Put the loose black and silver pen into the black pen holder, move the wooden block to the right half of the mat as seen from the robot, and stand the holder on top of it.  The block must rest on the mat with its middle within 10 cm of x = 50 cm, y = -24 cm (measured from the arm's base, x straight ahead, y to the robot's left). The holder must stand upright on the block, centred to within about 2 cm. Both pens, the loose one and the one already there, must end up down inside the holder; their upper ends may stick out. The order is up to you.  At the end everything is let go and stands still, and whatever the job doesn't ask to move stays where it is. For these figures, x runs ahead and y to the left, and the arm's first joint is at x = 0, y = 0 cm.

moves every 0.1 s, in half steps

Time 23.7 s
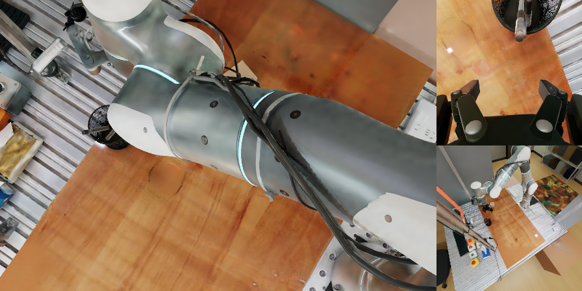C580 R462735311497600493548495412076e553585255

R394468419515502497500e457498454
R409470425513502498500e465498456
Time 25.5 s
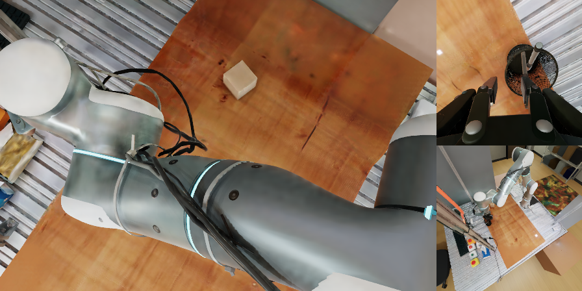C580 R442734295498600503545504411031e543586247

R507532499
R504534500
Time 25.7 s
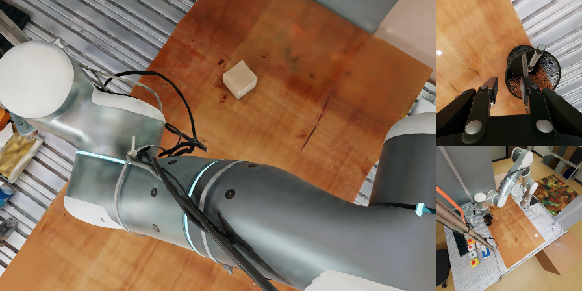C580 R442737295498600503545504411031e542587247

R507536499
R507536499
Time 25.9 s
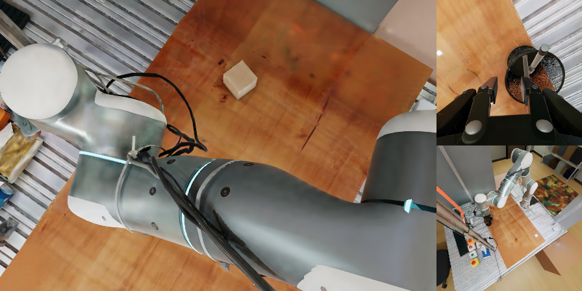C580 R442740295498600503545503411031e540588248

R507532499
R504528500
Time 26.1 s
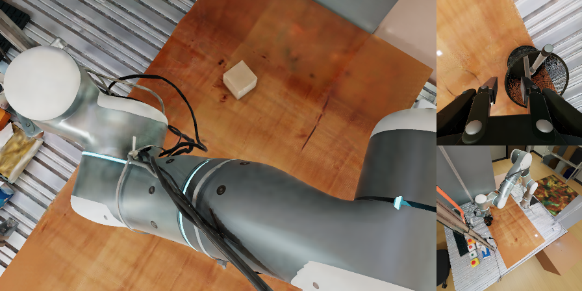C580 R443742295498600503545503411031e539589248

R505524498
R505522498
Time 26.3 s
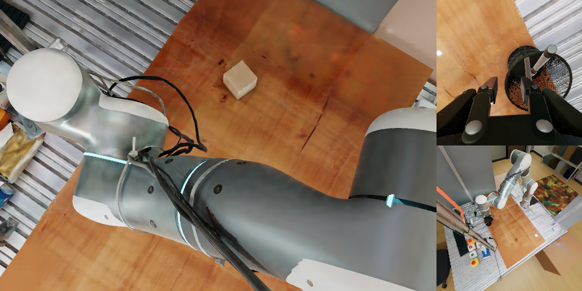C580 R443744295498600503545503411031e539589249

R505520498
R504514500
